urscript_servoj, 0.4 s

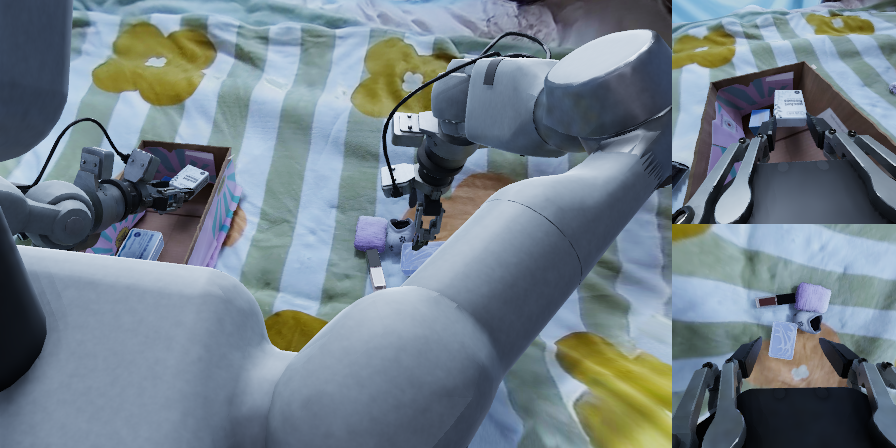R joints 37 55 -107 67 39 -5 -46, 586 -248 128, 12 13 -98, 98 16 14, 82. L joints -9 -48 88 -81 -97 -12 -19, 647 166 88, 75 -27 -60, -30 -95 5, 40. Camera -184 -224 1006, 65 9 -75, 14 -99 1
servoj([0.6384, 0.9675, -1.8648, 1.1776, 0.6802, -0.0932, -0.8067]) # right
rq_move(48) # right
servoj([-0.1564, -0.8410, 1.5390, -1.4218, -1.6950, -0.2075, -0.3379]) # left
rq_move(153) # left

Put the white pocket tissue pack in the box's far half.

servoj([0.6232, 0.9412, -1.8793, 1.1700, 0.6739, -0.1142, -0.7710]) # right
rq_move(45) # right
servoj([-0.0989, -0.8739, 1.5247, -1.3549, -1.6755, -0.2294, -0.3128]) # left
rq_move(187) # left
